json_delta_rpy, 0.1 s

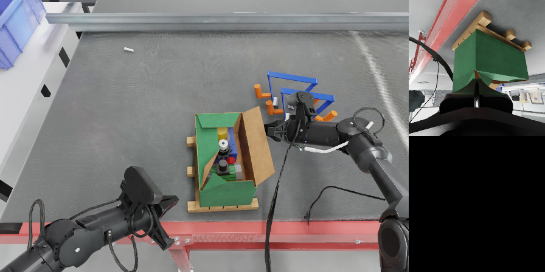R 407 -217 163, 56 62 -56, -32 78 54, 0. L 217 44 192, 45 -68 -58, 84 54 1, 0. Camera 0 -9 746, 57 -5 -82, -10 -99 -1

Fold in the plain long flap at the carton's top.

{"right": {"position": {"x": 1.2, "y": 11.0, "z": 4.2}, "rotation": {"roll": -1.5, "pitch": -0.4, "yaw": 0.9}}}
